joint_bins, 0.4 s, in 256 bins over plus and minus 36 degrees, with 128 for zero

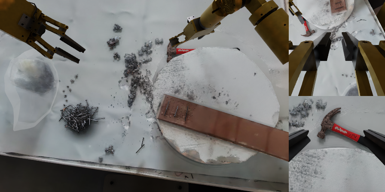R joints -13 77 34 -39 53 77 10, 658 -154 131, 34 16 -93, 42 -91 -1, 91. L joints -5 64 -38 -78 -99 101 44, 449 169 365, -2 -54 -84, -89 39 -22, 21. Camera 123 -70 896, 36 8 -93, 6 -100 -6

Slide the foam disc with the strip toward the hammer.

128 128 126 128 129 128 129 251 128 128 128 128 128 128 128 72
